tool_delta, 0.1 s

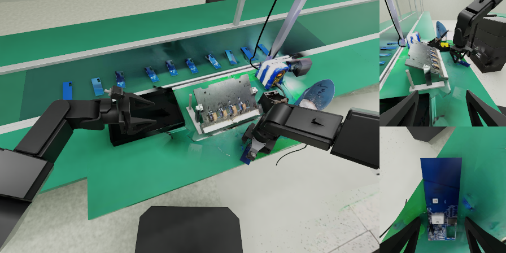R 268 618 266, 0 100 0, -83 0 56, 61. L -107 435 293, 96 20 19, 19 0 -98, 64. Base. Camera 630, 2 87 49, 100 -3 0

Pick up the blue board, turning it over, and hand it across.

R500500500500500500498 L500500500500500500501 B500500500
